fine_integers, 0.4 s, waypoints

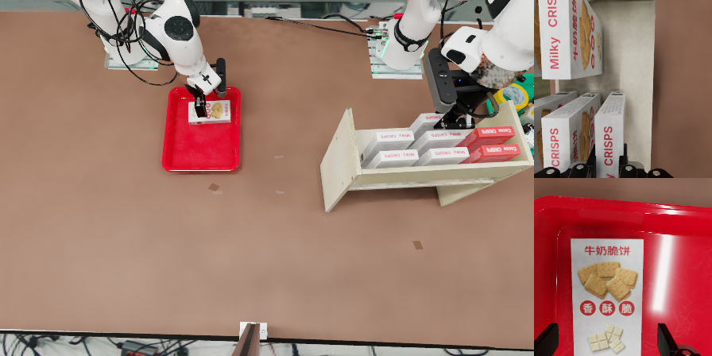R 275 -201 74, 0 1 -100, 100 9 0, 89. L 502 410 398, 4 -1 -100, -100 -7 -3, 22. Camera 866 21 1045, -32 0 -95, -2 100 1
27541,-20107,7445,-21205,-23122,-71,8868,50170,41003,39840,-22864,21283,-494,2181

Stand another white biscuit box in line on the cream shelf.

27552,-20113,7471,-21210,-23108,-66,8880,50175,41006,39839,-22887,21288,-587,2869
